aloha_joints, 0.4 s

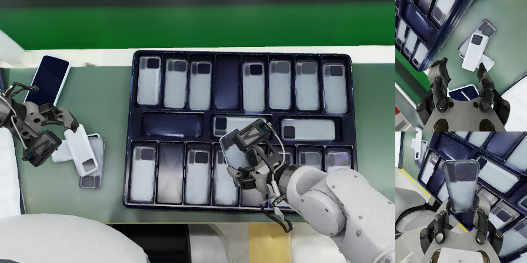R joints -15 16 -22 -128 -14 -15 18, 233 -268 116, 33 57 -75, 55 -76 -34, 53. L joints 11 -33 11 -106 100 -46 18, 302 131 108, -14 -51 -85, -65 69 -31, 65. Camera 151 -196 900, 19 3 -98, 0 -100 -3
[0.188, -0.583, 0.197, -1.854, 1.743, -0.805, 0.315, 0.54, -0.264, 0.271, -0.389, -2.234, -0.244, -0.255, 0.313, 0.44]

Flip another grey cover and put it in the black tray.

[0.129, -0.642, 0.272, -1.987, 1.797, -0.920, 0.034, 0.54, -0.330, 0.288, -0.293, -2.346, -0.118, 0.069, 0.520, 0.35]
